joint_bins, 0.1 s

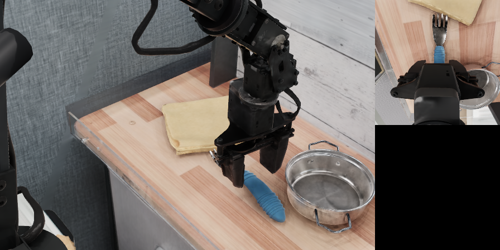R joints 2 9 30 0 51 -81, 284 5 39, -2 -2 -100, 99 -15 -1, 37. Camera -57 -304 450, 49 62 -61, 78 -63 0

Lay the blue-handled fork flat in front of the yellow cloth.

128 129 128 128 127 128 187
